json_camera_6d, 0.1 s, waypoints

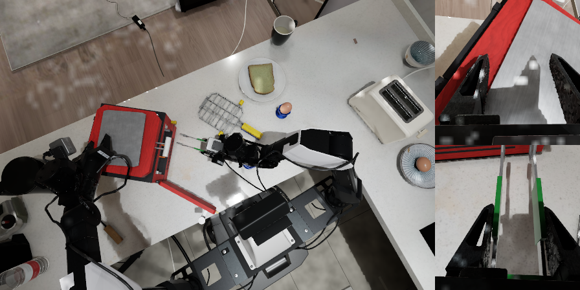R -41 7 786, -79 -17 59, 31 -94 15, 42. L -347 -13 619, -13 -73 67, 90 -38 -23, 54. Camera 865, 0 -18 -98
{"right": {"position": [-0.041, 0.007, 0.786], "rotation": [-0.523, -0.303, -0.796, 0.314, -0.937, 0.150], "gripper": 0.042}, "left": {"position": [-0.347, -0.013, 0.619], "rotation": [-0.422, -0.569, -0.706, 0.897, -0.377, -0.231], "gripper": 0.054}}

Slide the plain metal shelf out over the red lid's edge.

{"right": {"position": [-0.040, 0.050, 0.804], "rotation": [-0.472, -0.434, -0.768, 0.512, -0.843, 0.162], "gripper": 0.028}, "left": {"position": [-0.337, -0.014, 0.623], "rotation": [-0.423, -0.569, -0.705, 0.896, -0.376, -0.235], "gripper": 0.054}}
